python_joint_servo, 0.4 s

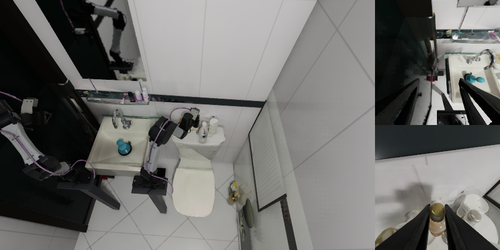R joints -30 122 57 46 -3 -1, 478 -494 209, 85 -42 -33, -44 -90 1, 25. L joints 46 63 91 -80 32 34, 217 324 494, 74 0 -67, 0 -100 0, 72. Camera -338 -482 1302, 56 4 -83, 7 -100 0
right.servo_j([-0.527, 2.133, 0.997, 0.802, -0.061, -0.025])
right.gripper.move(0.025)
left.servo_j([0.797, 1.098, 1.584, -1.404, 0.564, 0.600])
left.gripper.move(0.072)

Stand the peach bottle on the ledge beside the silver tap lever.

right.servo_j([-0.551, 2.067, 0.922, 0.815, -0.108, -0.042])
right.gripper.move(0.000)
left.gripper.move(0.071)
